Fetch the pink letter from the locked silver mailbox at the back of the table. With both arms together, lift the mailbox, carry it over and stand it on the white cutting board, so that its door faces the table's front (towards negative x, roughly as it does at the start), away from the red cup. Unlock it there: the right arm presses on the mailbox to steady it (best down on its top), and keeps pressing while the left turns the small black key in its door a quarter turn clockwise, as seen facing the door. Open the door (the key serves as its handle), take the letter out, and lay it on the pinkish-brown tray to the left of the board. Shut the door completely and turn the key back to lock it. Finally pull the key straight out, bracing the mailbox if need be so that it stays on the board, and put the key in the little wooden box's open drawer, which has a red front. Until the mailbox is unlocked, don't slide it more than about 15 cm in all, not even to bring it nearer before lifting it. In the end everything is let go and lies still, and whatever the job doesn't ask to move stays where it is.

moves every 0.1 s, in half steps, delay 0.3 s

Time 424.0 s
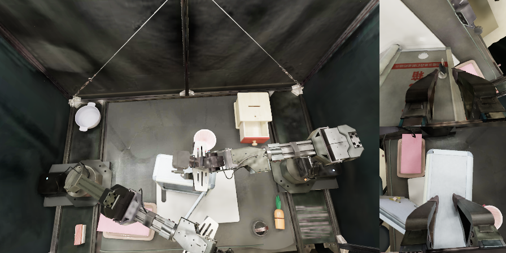C569 R493693285439580502503500600024 L503722236486599508440498420023

R508532501503500490500 L500506500
R508532501503500490500 L500506500
R508532501503500490500 L500504500
R508532501501500490500
R508532501503500490500
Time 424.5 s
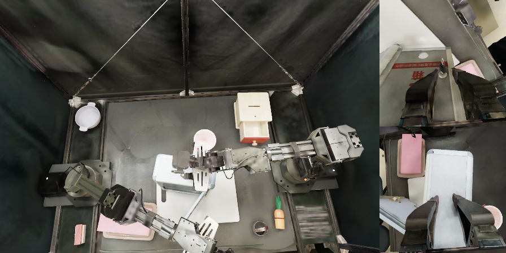C569 R493693285440580502503500600024 L503723236486599508440498420023

R508532503503500490500
R508532501503500490500
R508532501503500490500 L495508507503502506500
R508532501503500490500 L489512513505502509500
R508532501503500490500 L484520518506502513500
R508532501501500490500 L482528522508504515500
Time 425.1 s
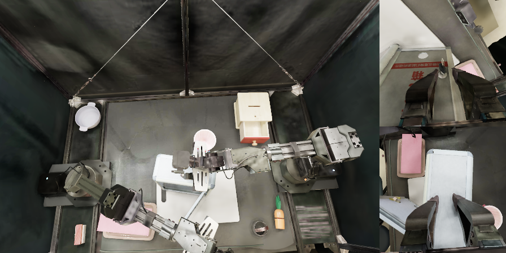C569 R493693285439580502503500600024 L502723237484598509440497420023

R508532501503500490500 L482524520505504511500
R508532503503500490500 L482514516505504505500
R508532501503500490500 L485506512
R508532501503500490500 L487504508502502502500
R508532501503500490500 L491498505
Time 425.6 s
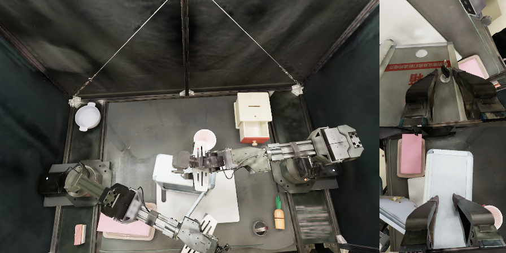C569 R493693285440580502503500600024 L499731241475596514439496421023

R508532501503500490500 L492494503
R508532501503500490500 L494490503500502498478
R508532501501500490500 L496486502498500498478
R508532501503500490500 L496486502498500498491
R508532503503500490500 L496484500
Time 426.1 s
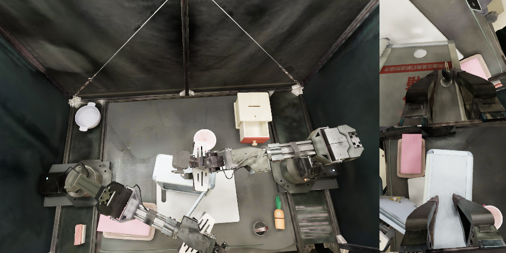C569 R493693285439580502503500600024 L498733241474595515439496421010

R508532501503500490500 L498484500
R508532501503500490500 L498484500
R508532501501500490500 L498484500
R508532501501500490500 L498486500
R506532501501500490500 L500488500
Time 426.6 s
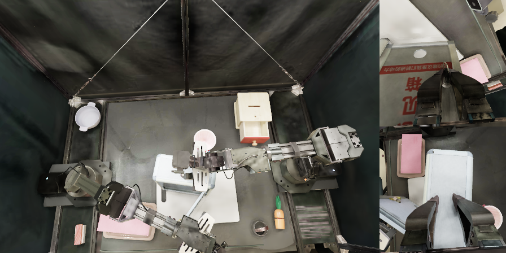C569 R493693285439580502503499600024 L498733242474595514439495421004

R508532497501500490500 L500490498
R505532495501500490500 L500494498
R505532495501500490500 L500494498
R507534495501500490500 L500494498
R507536495501500490500 L500496498
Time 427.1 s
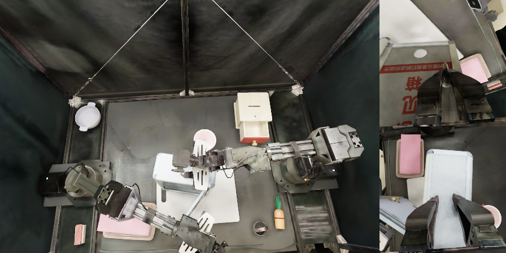C569 R493693286439580503504499600024 L498732242474596514439495421003

R507534493501498490500 L500496498
R507534493501498490500
R507534493501500490500
R507534493501500490500
R507534493501498490500
R507534491501498490500
R507536491501500490500
R507536491501500490500
R507534491501498490500
R507536491501498490500
R507536491501498490500
R507536491499498490500 L493502505500510500498
R507536491499498490500 L483502510502516500498
R507536489501498490500 L472504521502526500498
R507536487501498490500 L465506528502532500498
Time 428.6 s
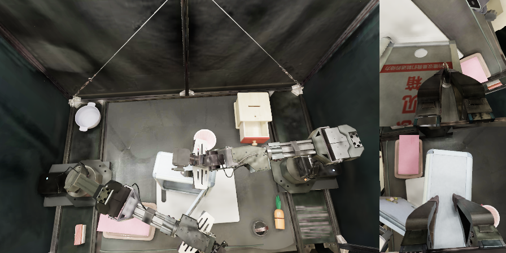C569 R493692287439579504505499600023 L497731242475596514437495423003

R507536487501498490500 L460506537502538502498
R509536487501498490500 L459506543502540502498
R508536485499498490500 L460508551502542500498
R506536485499498490500 L462508555502542500498
R506536483499498490500 L465508559504542500498
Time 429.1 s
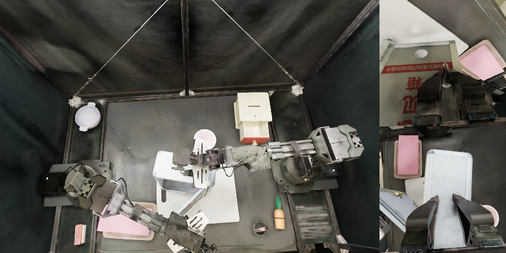C569 R492692288439579505505498600023 L491731247480596519420495441003

R508538481499496490500 L469510560504542502498
R508538481499496488500 L473510564504540502498
R508536481499498488500 L477510565504538502498
R508538481499498488500 L482508567504536500498
R508538481499496488500 L486508566504532500498
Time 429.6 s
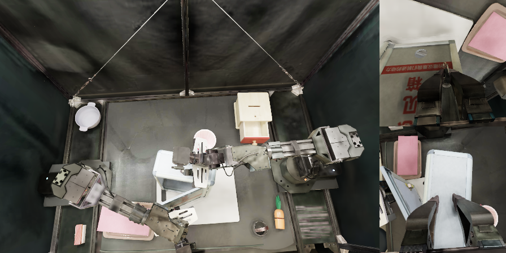C569 R492692288439579505505498600023 L483731258489596524403495475003

R508538481499496488500 L489508562504528500498
R508538479499496488500 L491508557504526500498
R508538481499496488500 L494508553506522499498
R508538479499496488500 L496508549506518501498
R510540479499496488500 L497508543506512501498
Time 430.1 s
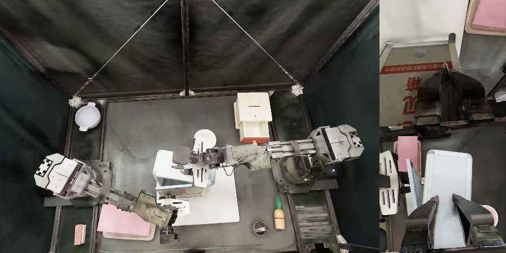C569 R492692289439579505506498600023 L480731266496597525400496499003

R508540479501496488500 L496506539504508502498
R508538479501496488500 L500506530504504502498
R508540479501496488500 L499506524
R507540477499496488500 L500506520504498481498
R507540477499496488500 L502508520502498462498
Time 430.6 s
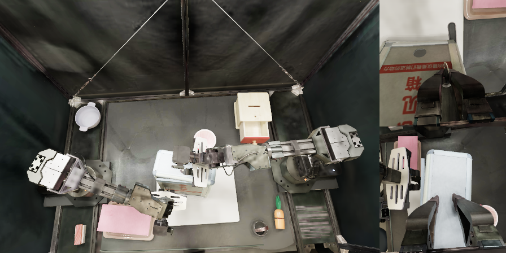C569 R492692289439579505506498600023 L480731271499597526401496511003

R508540479499496488500 L502508516499498444498
R508540479499496488500 L505506511498500434498
R510540479499496488500 L505506509497502426498
R510540479501496488500 L507508509499502422498
R510540479501496488500 L507506507499504426498
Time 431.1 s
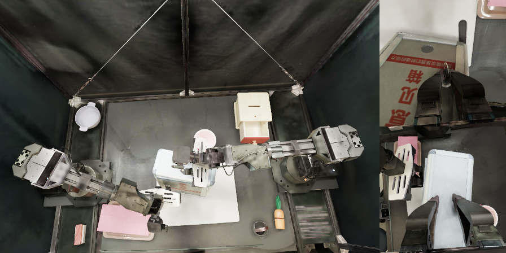C569 R492692289439579505506499600023 L480731273534591523406533507003

R510540479499496488500 L507510507502506433498
R509540477499496488500 L505512505505508443498
R509540477499496488500 L502514504506508449498
R510540479499496488500 L502514504508508449498
R509540477499496488500 L502514504510508446498
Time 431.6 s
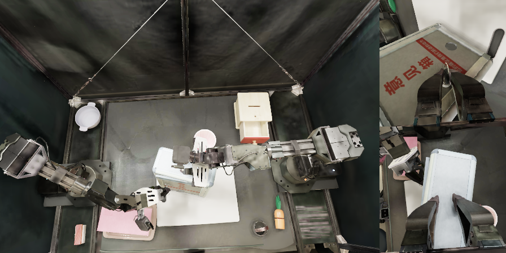C569 R492692289439579505506498600023 L481729274574564521435576500003

R511542477499496488500 L502516502511506438498
R511542477499496488500 L502516502510504432498
R511540477499496488500 L500518504510502434498
R509540477499496488500 L499516506509502437498
R509538477499496488500 L495514505508500445498
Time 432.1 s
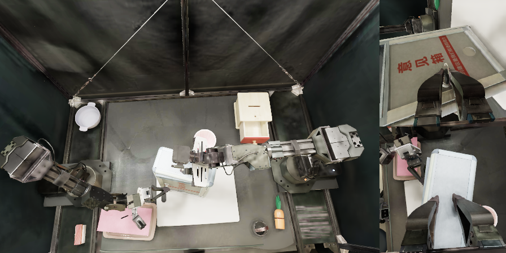C569 R492692289439579505506498600023 L482727274597517519483599496003

R509536477501496488500 L491514509506500449498
R510536481501496490500 L493514511504498469498
R510536483501496490500 L493516511506498485498
R508534483501498490500 L495518511508496513498
R508534483501498490500 L495520513508498533498
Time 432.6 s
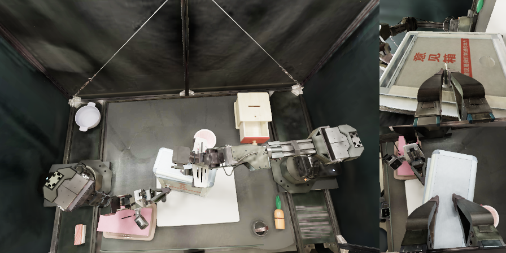C569 R492692288439579504505499600023 L482726273596480519521598496003

R508534485501496490500 L493518513505498530528
R507534487501498490500 L490516515502498516528
R509534489501498490500 L489522513503498510518
R508532497501500490500 L487534514505496511500
R508530501501500490500 L488534516507496511500
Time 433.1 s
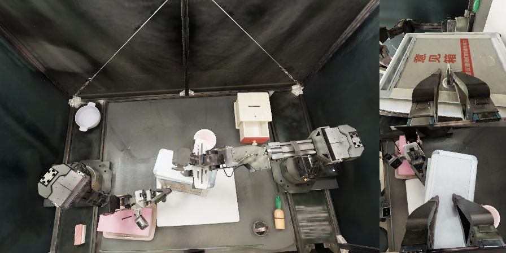C569 R492693286439579503504499600023 L483724273598489518512599497030

R508532503503500490500 L487532514507498509500
R506530503503500490500 L489530511505498509500
R506530503503500490500 L493526511503498508500
R508530503503500490500 L497520506503500506500
R508530503503500490500 L498512504
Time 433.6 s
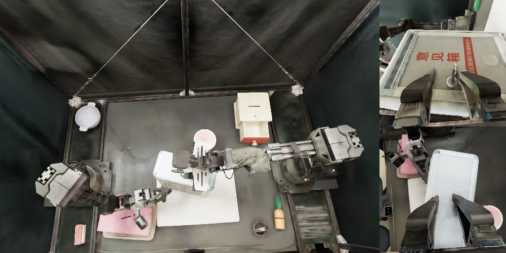C569 R492693285439579502504500600023 L482726274598490519510599499031

R506530503503500490500 L500506500
R506530503503500490500
R508530503503500490500
R508530503503500490500
R506530503503500490500
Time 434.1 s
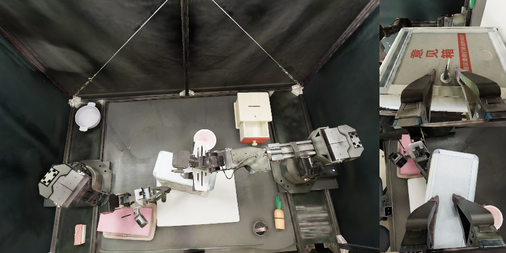C569 R492693285439579502504500600023 L481728275598492519508600500031

R506530503503500490500
R508530503503500490500
R508530503503500490500
R506530503503500490500
R506530503503500490500
R508530503503500490500
R508530503503500490500
R508530503503500490500
R508530503503500490500
R508530503503500490500
R508530503503500490500
R506530503503500490500
R508530503503500490500
R508530503503500490500
R506530503503500490500
R508530503503500490500
R508530503503500490500
R506530503503500490500
R506530503503500490500
R508530503503500490500
R508530503503500490500
R506530503503500490500
R508530503503500490500
R508530503503500490500
R506530503503500490500
R506530503503500490500
R508530503503500490500
R508530503503500490500
R508530503503500490500
R508530503503500490500
R508530503503500490500
R508530503503500490500
R506530503503500490500
R508530503503500490500
R508530503503500490500
R508530503503500490500
R508530503503500490500
R508530503503500490500
R506530503503500490500
R506530503503500490500
R508530503503500490500
R508530503503500490500
R506530503503500490500
R508530503503500490500
R508530503503500490500
R506528503503500492500
R508530503503500490500
R508528503503500490500
R508530503503500490500
R508530503503500490500
R506530503503500490500
R504504502503500490500 L488502497
R500476500503500490500 L477502495
R496476482514496496500 L463504490
R492470467523490507500 L454504487
R485462437536482518500 L452482489508494499500
R480456418547478523500 L455458493514490500500
R477466410563478525505 L450422502510480499500
R475480410577478525505 L443404511506474497500
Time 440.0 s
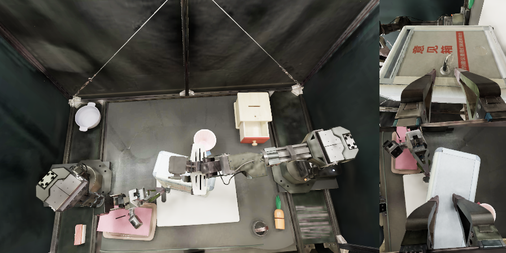C569 R492693282442581511499486599023 L474728274598492521508600501031

R478518432587482518505 L446392524480460504500
R482544450592488515500 L454386538457450509500
R491570477588496512500 L469394548434446522495
R497578492584500510500 L482406550421448531495
R499576506574502514500 L497416547414458538500
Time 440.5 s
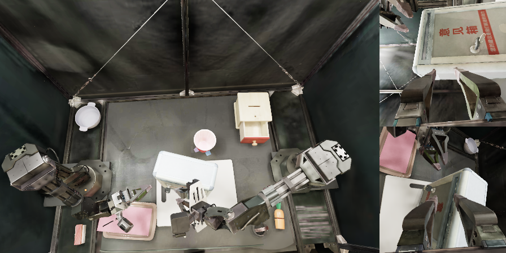C569 R487700264430555546488428569030 L462705279588499548503600497030

R495572513568500516500 L507418545408464541500
R491562513558496515500 L530424533407476535500
R487556512552494516500 L549426520406484527500
R487542508542492515500 L575446503413492516500
R487536506534490514500 L596462493416498508500
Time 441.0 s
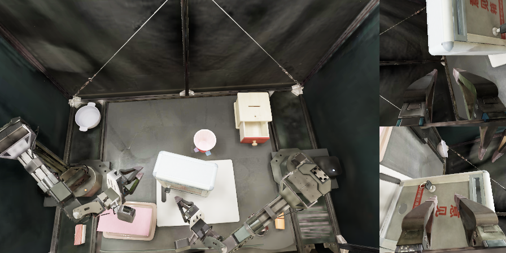C569 R487720265428523566492404526030 L461690289564554555483580442026

R488520503526490513500 L605486486426500501500
R490514503520492512500 L605496486431496496500
R493496505509496509500 L597502487439496493500
R495486505503498508500 L591502489447496492500
R495476507499500508500 L574498497457496491500
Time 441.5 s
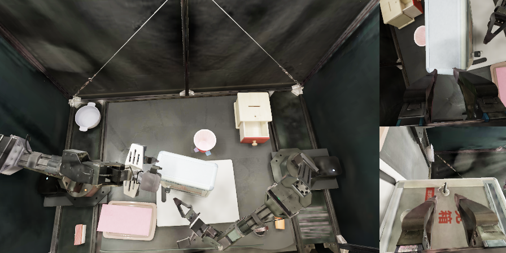C569 R485732266423502563497400500030 L478687288553583515480529406026

R497478508499500508500 L563494503467496490500
R497478508499500506500 L543488505481496490500
R497478506499500506500 L527484503493498491500
R496478504499500506500 L516480502499502492500
R498480504497500506500 L514480502501502492500
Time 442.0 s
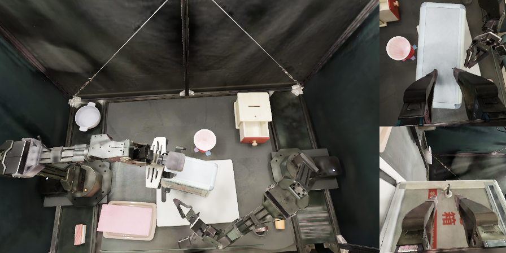C569 R484733266422500562497400497030 L490691287554584491485499401026

R500482500 L513482505501500492500
R500486500 L513482505501500492500
R500492500 L511486505
R500494500 L506490503
L502494504
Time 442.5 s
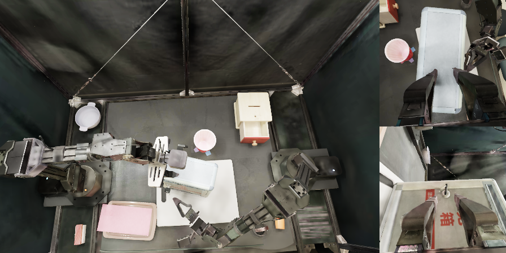C569 R484731267422499563500400498030 L492689287556582490485498401026

hold
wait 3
R493502509 L500510500
R486502518 L500520500
R479504527 L498530498
R473504531 L496536498
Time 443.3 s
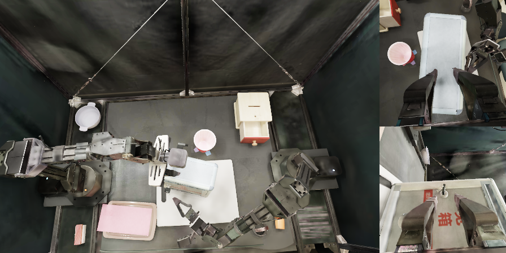C569 R484730267422499562501400498030 L493688288558581490485499401026

R473506531 L494534499
R475506529500498498500 L494532499
R478506521 L492526499
R482508516 L492524499
R485506510 L492526499
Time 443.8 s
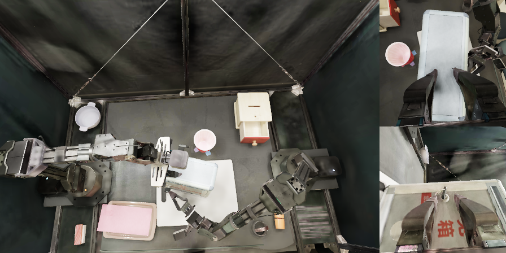C569 R479730274422499563500400498030 L494693288558581490485499401026

R489506505 L492524499501500506500
R492506501500498500470 L492524499501502508500
R494506497500498500470 L492526499501502508500
R496506496500498500484 L492526499501500508500
R496506496 L492526499499500508500
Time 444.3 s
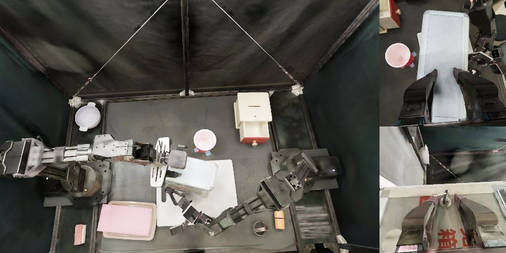C569 R477731277422499562500400498010 L494693287560579490485499401026

R496506496 L492522499501500506500
R496506496 L492522501501500506500
R496506496 L494522501501500508500
R498506496 L494522501501500508500
R498506500 L494522501501500508500
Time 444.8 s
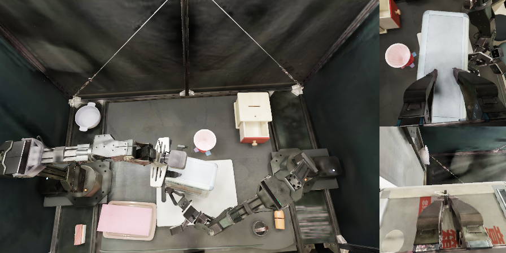C569 R477731276421499562500400499004 L494693287560579490485499401026

L494520501501500506500
R498504500 L494518501501500506500
L494520501501500506500
L494520501501500506500
R498504500 L494520501501500506500
R498504500 L494520501501500506500
L494520501501500506500
L494520501501500506500
L494518501501500506500
L496520500501500506500
R497504494 L494518501501500506500
R495502489 L494518501501500506500
R495504478 L496520500501500506500
R492504469 L496520500501500506500
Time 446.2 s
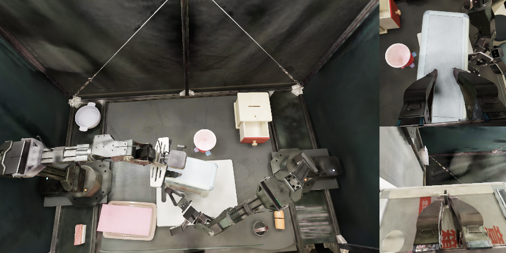C569 R476731276422498562501400498005 L493693287560579490485499401026

R492504463 L496520500501500506500
R491502461 L496520500501500506500
R491502461 L496520500501500506500
R495502460 L496520500501500506500
R502500470 L496520500501500506500
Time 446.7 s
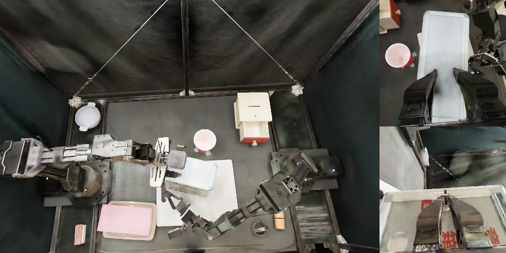C569 R474731271422498562501400498005 L493693287561579490485499401026

R506498479 L496520500501500506500
R507498487 L496520498499500506500
R505498491 L496520498499500506500
R505500491 L496520500501500506500
R503500494 L496520498501500506500
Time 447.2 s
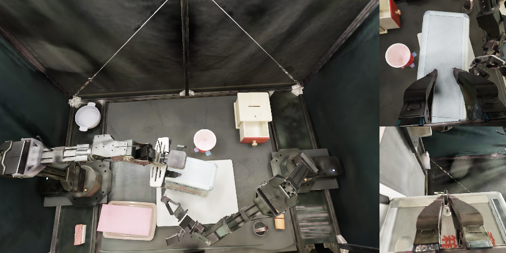C569 R473731268422499562500400499005 L493693287561579490485499401026

L496520500501500506500
L496520500501500506500
L496520500501500506500
L496520498501500506500
L496520500501500506500
